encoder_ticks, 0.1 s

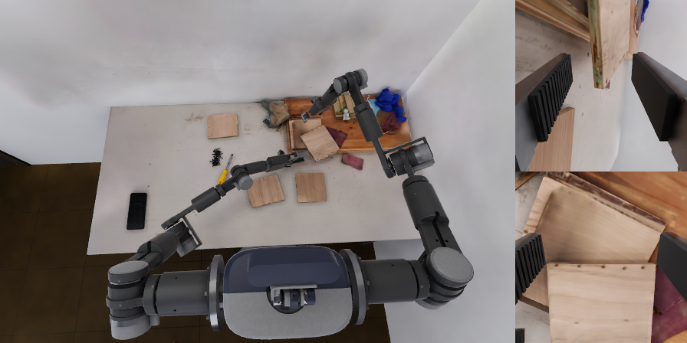R joints -26 83 57 -52 35 94 -4, 689 -211 145, 21 10 -97, 42 -91 0, 73. L joints -111 -94 150 -78 -44 25 -60, 523 -167 79, 28 -90 -34, 11 -33 94, 43. Camera 38 56 1284, 33 -1 -94, -5 -100 -1
1751,2988,2702,1460,2445,3115,2001,73,789,984,3757,1157,1543,2334,1366,43

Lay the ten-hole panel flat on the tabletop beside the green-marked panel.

1745,2986,2702,1459,2445,3114,2000,75,784,963,3758,1186,1536,2327,1378,45
